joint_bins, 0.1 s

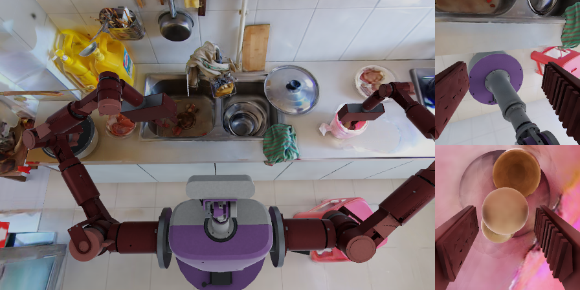R joints 44 45 -60 -68 126 65 3, 497 -625 68, -2 0 -100, 0 -100 0, 43. L joints -31 60 -27 -100 -115 101 -79, 396 188 356, 0 -34 -94, -2 -94 34, 56. Camera 12 2 1221, 32 0 -95, -2 -100 -1

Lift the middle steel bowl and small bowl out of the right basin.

134 128 128 128 129 134 128 119 128 128 128 128 128 128 128 155
